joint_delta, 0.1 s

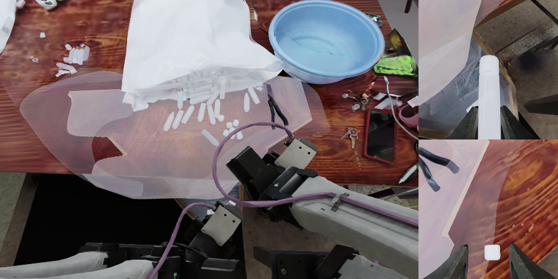R joints 44 82 30 -25 47 76, 245 -166 55, 61 -43 -66, -60 -80 -3, 34. L joints -89 78 18 -2 -37 -45, 104 -5 25, 60 -37 -71, -55 -83 -4, 16. Camera 67 10 574, 42 4 -91, 3 -100 -3

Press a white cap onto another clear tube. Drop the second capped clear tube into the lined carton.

R511508487503505502501 L497501484546482494486
